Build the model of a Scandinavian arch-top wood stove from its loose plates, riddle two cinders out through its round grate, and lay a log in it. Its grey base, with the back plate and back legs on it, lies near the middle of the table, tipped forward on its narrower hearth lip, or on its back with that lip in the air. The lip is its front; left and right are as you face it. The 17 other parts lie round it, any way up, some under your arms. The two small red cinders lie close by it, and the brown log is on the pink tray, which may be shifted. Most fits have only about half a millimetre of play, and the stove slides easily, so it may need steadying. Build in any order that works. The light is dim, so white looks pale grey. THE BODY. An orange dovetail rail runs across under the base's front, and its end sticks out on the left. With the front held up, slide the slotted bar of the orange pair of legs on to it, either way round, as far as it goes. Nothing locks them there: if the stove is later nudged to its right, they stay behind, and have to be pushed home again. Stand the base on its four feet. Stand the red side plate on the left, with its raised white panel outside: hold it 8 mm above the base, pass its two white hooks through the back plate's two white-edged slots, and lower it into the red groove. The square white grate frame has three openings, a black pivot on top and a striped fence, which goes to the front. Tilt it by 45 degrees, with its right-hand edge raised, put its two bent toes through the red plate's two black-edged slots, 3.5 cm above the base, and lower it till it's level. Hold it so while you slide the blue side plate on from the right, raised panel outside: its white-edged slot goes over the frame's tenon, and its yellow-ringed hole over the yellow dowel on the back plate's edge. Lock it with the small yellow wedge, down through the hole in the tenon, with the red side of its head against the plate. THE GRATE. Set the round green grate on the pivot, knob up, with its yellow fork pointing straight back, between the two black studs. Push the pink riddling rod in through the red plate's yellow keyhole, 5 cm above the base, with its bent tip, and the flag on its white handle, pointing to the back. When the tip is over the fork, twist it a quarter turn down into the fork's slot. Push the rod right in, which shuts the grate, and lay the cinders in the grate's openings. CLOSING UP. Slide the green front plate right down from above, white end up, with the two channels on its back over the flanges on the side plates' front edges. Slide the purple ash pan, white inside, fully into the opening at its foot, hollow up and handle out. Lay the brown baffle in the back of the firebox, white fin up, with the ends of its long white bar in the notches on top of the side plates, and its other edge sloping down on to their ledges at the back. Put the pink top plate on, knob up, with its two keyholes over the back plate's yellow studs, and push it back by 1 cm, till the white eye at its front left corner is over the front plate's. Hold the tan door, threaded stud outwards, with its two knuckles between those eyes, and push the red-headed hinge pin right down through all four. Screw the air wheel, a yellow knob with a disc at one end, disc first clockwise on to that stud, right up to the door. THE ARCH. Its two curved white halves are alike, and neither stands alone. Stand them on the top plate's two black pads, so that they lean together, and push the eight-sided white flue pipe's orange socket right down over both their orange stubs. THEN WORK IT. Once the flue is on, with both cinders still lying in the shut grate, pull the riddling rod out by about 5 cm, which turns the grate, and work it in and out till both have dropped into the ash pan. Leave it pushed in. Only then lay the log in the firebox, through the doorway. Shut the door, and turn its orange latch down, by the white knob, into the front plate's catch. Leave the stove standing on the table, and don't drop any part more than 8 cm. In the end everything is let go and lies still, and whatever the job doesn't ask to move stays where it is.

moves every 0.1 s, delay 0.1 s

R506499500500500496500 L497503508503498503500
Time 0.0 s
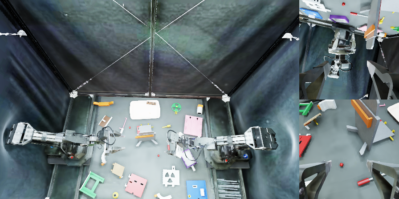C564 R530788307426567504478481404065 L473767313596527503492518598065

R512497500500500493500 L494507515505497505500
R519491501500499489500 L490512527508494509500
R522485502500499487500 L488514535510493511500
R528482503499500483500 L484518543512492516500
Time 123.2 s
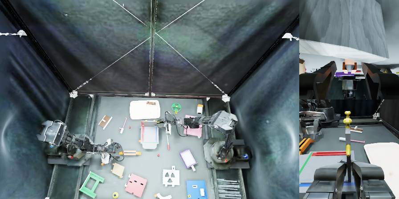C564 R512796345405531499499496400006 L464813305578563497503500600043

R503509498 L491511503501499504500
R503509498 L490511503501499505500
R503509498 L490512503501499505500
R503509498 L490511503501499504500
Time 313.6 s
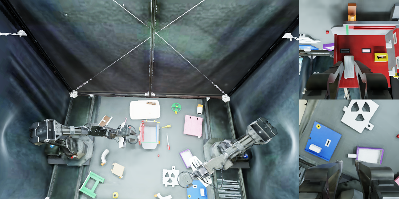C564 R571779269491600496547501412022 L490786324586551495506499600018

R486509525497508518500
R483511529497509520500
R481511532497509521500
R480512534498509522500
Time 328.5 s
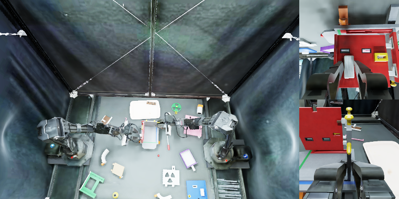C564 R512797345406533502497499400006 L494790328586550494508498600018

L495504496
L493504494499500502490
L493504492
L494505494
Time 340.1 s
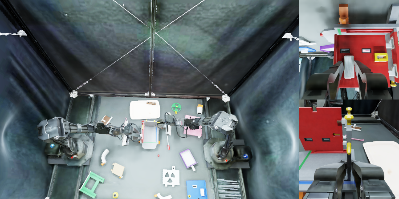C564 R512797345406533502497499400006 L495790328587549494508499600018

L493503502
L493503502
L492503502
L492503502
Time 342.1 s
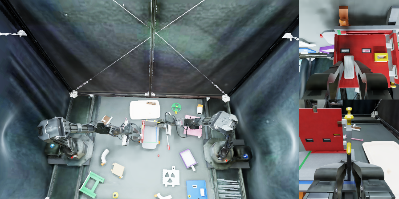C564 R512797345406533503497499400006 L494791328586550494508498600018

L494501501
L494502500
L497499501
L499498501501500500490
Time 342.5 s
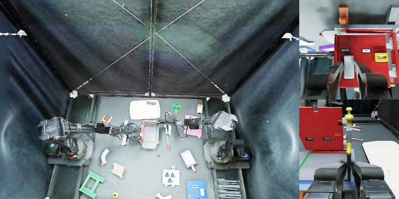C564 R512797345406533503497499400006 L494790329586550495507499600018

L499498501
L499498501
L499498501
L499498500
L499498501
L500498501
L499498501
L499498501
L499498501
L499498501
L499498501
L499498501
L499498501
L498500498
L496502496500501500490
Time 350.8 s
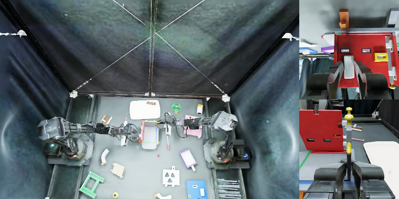C564 R512797344405533502498499400006 L493792328586550493509499600018

L503499503
L504498504
L504499503
L504499503
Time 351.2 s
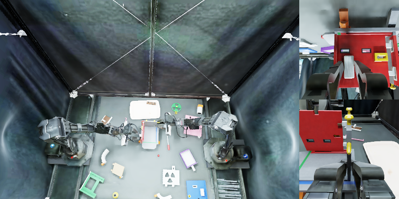C564 R512797345405532502497499400006 L493792328586550493509499600018

L504499502
L505498502
R500500498 L506499502
R500500498 L502499502
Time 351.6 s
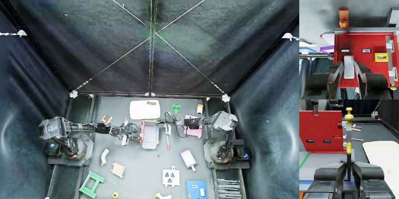C564 R512797345405532502497499400006 L494792328586550493508499600018

R500500498 L497500503
R499499498 L496499503
R499499498 L496499503
L494500503
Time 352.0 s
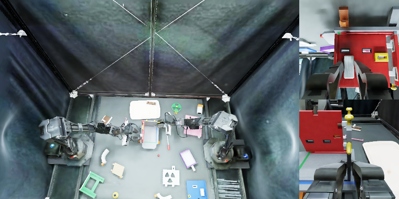C564 R512797345405532502497499400006 L494792328587550493508499600018

L493501503
L493500503
L493500502
L493500503
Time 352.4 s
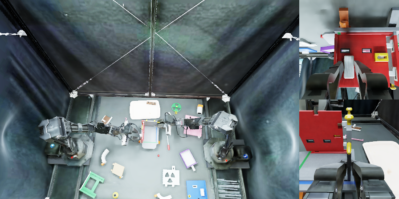C564 R512797345405532502497499400006 L494792328587550493509499600018

L493500503
L492501503
L492500503
L496499502
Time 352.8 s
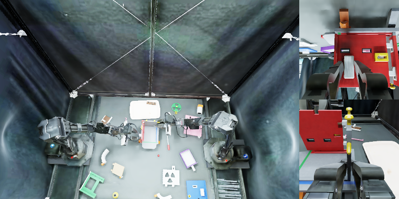C564 R512797345405533502497499400006 L493792328587550493509499600018

L500499502
L502499502
L504499502
L505498502
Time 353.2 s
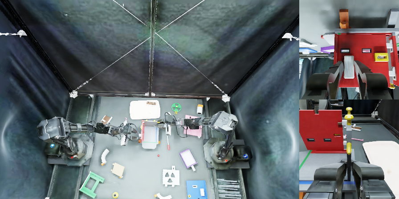C564 R512797345406533502497499400006 L493792328586550493509499600018

L504498502
L502499501
L502497503
L502496504
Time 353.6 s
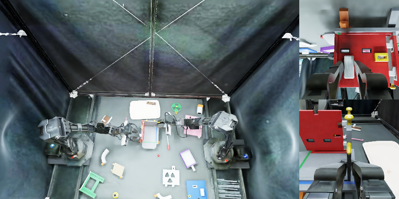C564 R512797345406533502497499400006 L493792328586550493508499600018

L502495504
L501496504
L501496504
L501496504
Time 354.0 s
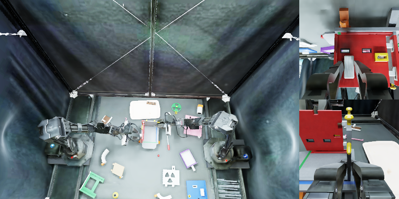C564 R512797345406533502497499400006 L494792328586550493509499600018

L501496504
L501496504
L501496504
L501496504
L501496504
L501496504
L501496504
L501496504
L500497504
L500498500
L499498496
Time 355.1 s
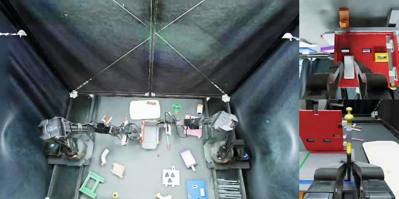C564 R512797345406533503497499400006 L494792328586550493509499600018

L499498495
L499498493501501499490
L500497492
L499498492
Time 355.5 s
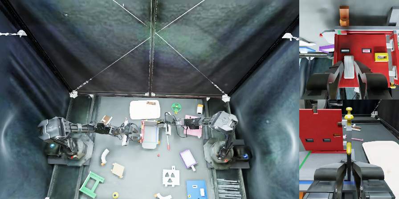C564 R512797345406533503497499400006 L494791328587550495507499600018

L498498492
L500497495501501498490
L502495497
L501496497
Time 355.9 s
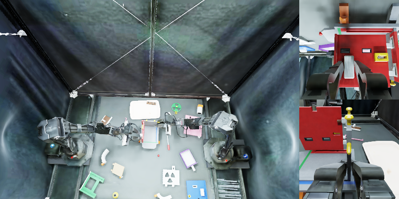C564 R512797345406533503497499400006 L495790328587549495506498600018

L500498496
L500498496
L500498496
L500498496
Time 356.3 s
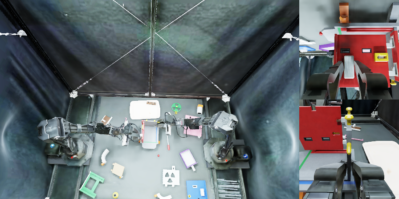C564 R512797345406533503497499400006 L495790328587548495507498600018

L500498496
L500498496
L500498496
L500498497
L500499496
L500499496
L500499496
L500499497
L500499496
L500499496
L500499497
L500499496
L500499496
L500499496
L500499497
L500499497
L500500497
L500499497
L500499497
L500500497
L500499497
L500499496
L500499497
L500500497
L500500497
L500500497
L500500497
L500500497
L500500497
L500500497
L500500497
L500500497
L500500498
L500500498
L500499497499500499490
L500499496
L500499496
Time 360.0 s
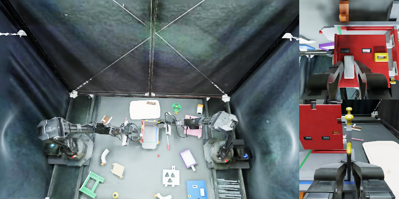C564 R512797345406533502497499400006 L495789328588547495506499600018

L499500496
L499502497
L499502498
L499502498
L498503498
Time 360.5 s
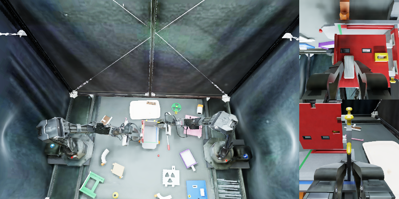C564 R512797345406533502497499400006 L495789328588547495506499600018

L499503498
L499503498
L498503498
L499503498
L498503498
L499503498
L498504498
L498503498
L498503498
L498503498
L498503498
L498503498
L499503498
L499503498
L498503498
L498503497
L498505499
L498506503500500502490
L498506504
L498506504
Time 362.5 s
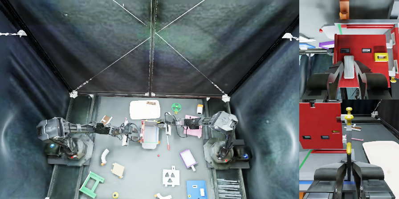C564 R512797345406533502497499400006 L495789328588547495507498600018

L499505504
L499504506
L497504504
L495504504
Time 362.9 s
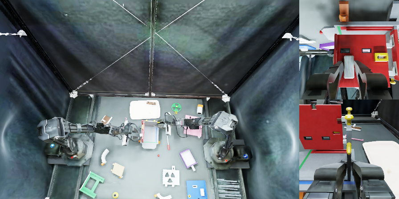C564 R512797345406533502497499400006 L495789328588548494508498600018

L494504505
L493504504
L492504504
L492504505
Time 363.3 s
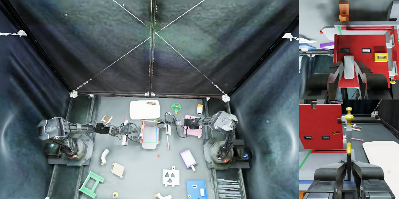C564 R512797345406533502497499400006 L494789328588547494508499600018

L492504505
L492503505
L492504505
L492504505
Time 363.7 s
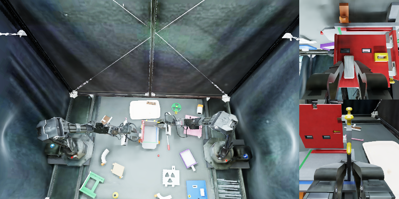C564 R512797345406533502497499400006 L493789328588547493508498600018

L496503504
L500503504
L501503504
L503503503500499501490
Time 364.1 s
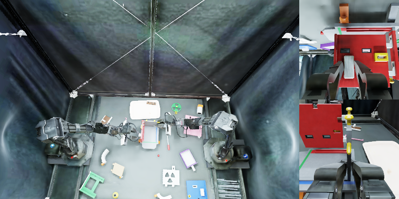C564 R512797345406533502497499400006 L493789328588547494508498600018

L503503504
L504502504
L504502503
L505502503
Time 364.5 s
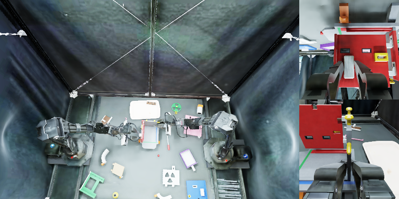C564 R512797345406533502497499400006 L494789328588548494508498600018

L505502503
L504502503
L504503503
L504502503
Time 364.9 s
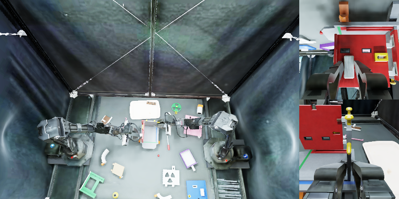C564 R512797345406533502497499400006 L495789328588548494508499600018

L500503504
L496503505
L494503505499499501490
L492504505
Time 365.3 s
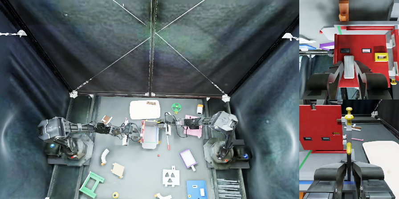C564 R512797345406533502497499400006 L495789328588548493508499600018

L491503505
L492503506
L494503506
L497502505500498501490
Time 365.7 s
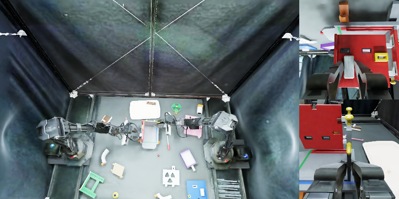C564 R512797345406533502497499400006 L494789328588548493509499600018

L499499504501498500490
L499500504
L499500505
L498500504
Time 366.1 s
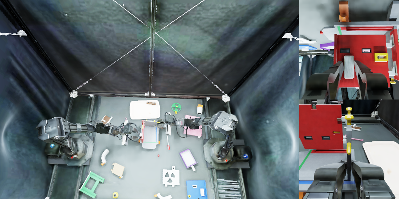C564 R512797345406533502497499400006 L494789328588548493508499600018

L498500505
L498500505
L498500505
L498500505
L498501505
L498501505
L498500505
L498500505
L498500505
L498501505
L498501505
L495504502
L493508500500499501490
L491511498
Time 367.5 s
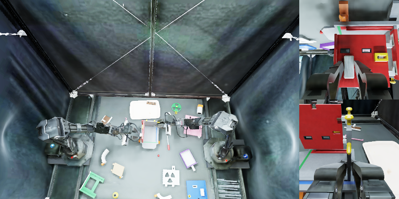C564 R512797345406533502497499400006 L494789328588547494508498600018

L491511497
L492511495499500501490
L494510495
L495509495
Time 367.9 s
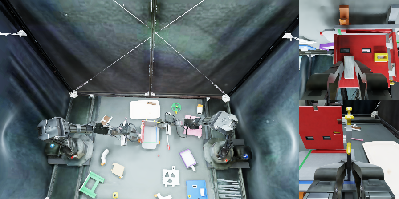C564 R512797345406533502497499400006 L493790328589546495507498600018

L495509496
L497505497
L500501498500501501490
hold
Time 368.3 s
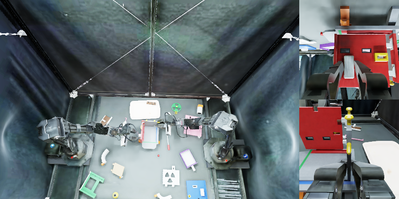C564 R512797345406533502497499400006 L492791328588547494507499600018

hold
hold
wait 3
L500501501500499500490
L499503505
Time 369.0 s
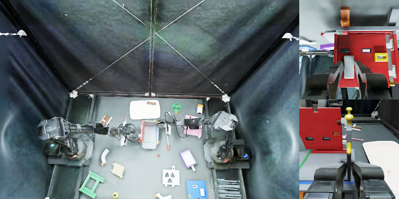C564 R512797345406533502497499400006 L493791328588547494507499600018

L499503505
L500503504
L499503505
L499503506
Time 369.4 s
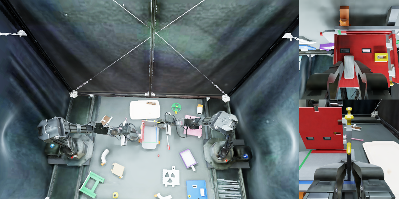C564 R512797345406533502497499400006 L493791328588546494507498600018

L501503504
L502503503
L503503503
L504503503
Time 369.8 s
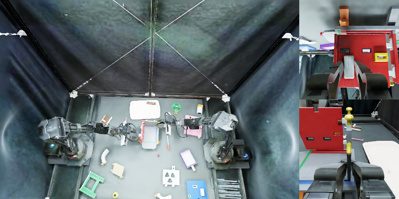C564 R512797345406533502497499400006 L493791328588546494508499600018

L503503503
L503503503
L503504503
L504503503
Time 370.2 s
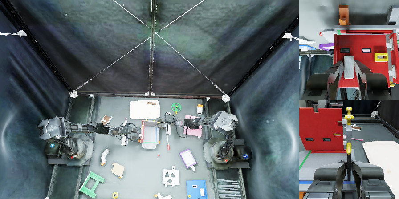C564 R512797345406533502497499400006 L494791328588547494507499600018

L505502503
L504503503
L501502504
L495504505
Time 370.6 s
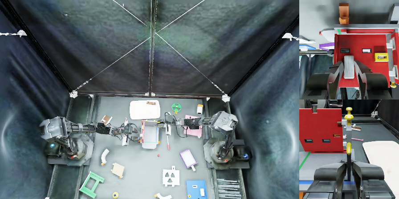C564 R512797345406533502497499400006 L495791328588546494507499600018

L494503505
L493504505499499501490
L492504505
L491504505
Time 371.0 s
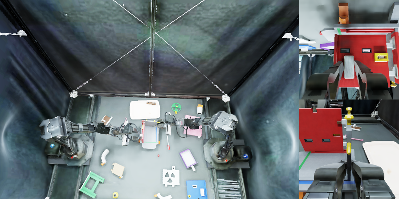C564 R512797345406533502497499400006 L495791328588546493509499600018

L491504505
L491504504
L491504505
L491504505
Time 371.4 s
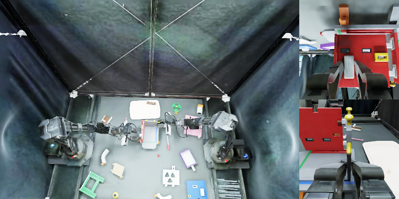C564 R512797345406533502497499400006 L494791328588546493509499600018

L491504504
L491504505
L491505505
L491504505
